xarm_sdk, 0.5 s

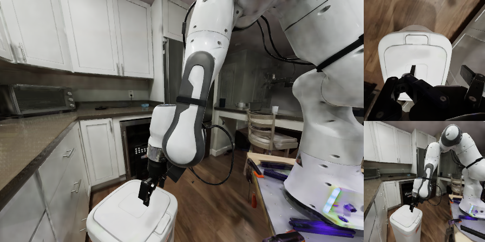R 498 129 -160, 15 6 -99, 3 100 7, 88. Camera 272 429 213, 36 -91 -22, -93 -37 1
arm.set_servo_cartesian([498.0, 129.1, -159.9, 176.1, 8.2, 177.6])
arm.set_gripper_position(850)

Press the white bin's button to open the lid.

arm.set_servo_cartesian([483.7, 90.7, -290.0, 179.5, 11.5, 177.5])
